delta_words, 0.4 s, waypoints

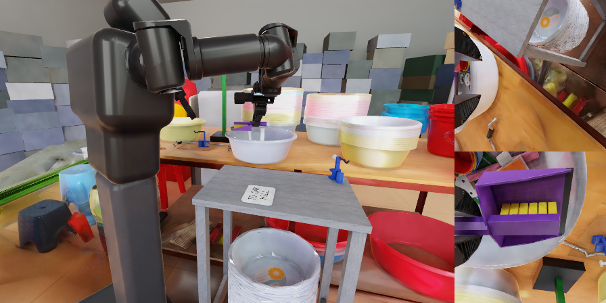R 144 177 1137, -6 75 66, 0 -66 75, 22. L -158 132 1041, 49 86 14, -26 -1 97, 42. Camera 360, 0 28 96, 100 0 0

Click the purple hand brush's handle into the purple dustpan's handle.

R right 16 down 14 away 7 cw 1 close 22 L tipaway 0 open 1
